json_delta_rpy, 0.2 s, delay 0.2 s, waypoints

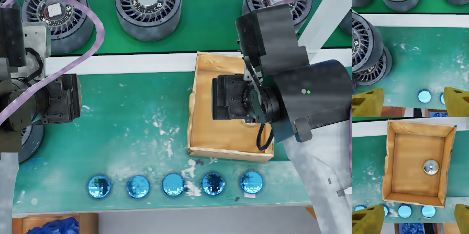R 260 -122 230, 34 1 -94, -1 -100 -1, 71. L 263 188 266, 42 5 -91, 5 -100 -4, 59. Camera 52 0 816, 30 -1 -96, -3 -100 0

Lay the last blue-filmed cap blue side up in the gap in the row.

{"right": {"position": {"x": 0.1, "y": -0.1, "z": 0.3}, "rotation": {"roll": -0.3, "pitch": 0.2, "yaw": -0.2}}, "left": {"position": {"x": 0.5, "y": -3.8, "z": 11.2}, "rotation": {"roll": -1.8, "pitch": 0.1, "yaw": -4.0}}}
